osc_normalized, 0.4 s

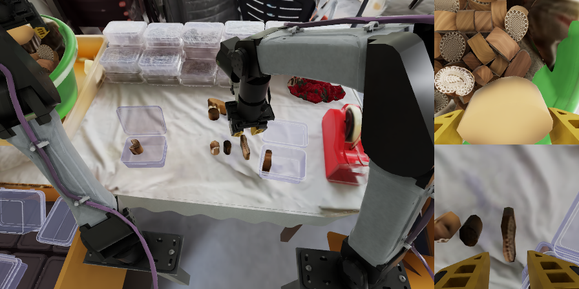R 292 0 77, 7 6 -100, 27 -96 -4, 28. L 355 511 286, 31 33 -89, 69 -73 -3, 64. Camera -83 7 548, 57 11 -82, 11 -99 -5

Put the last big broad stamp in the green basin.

[0.000, 0.000, 0.000, 0.000, 0.000, 0.000, 0.40, -0.035, 0.280, -0.217, -0.024, 0.045, 0.008, 0.50]
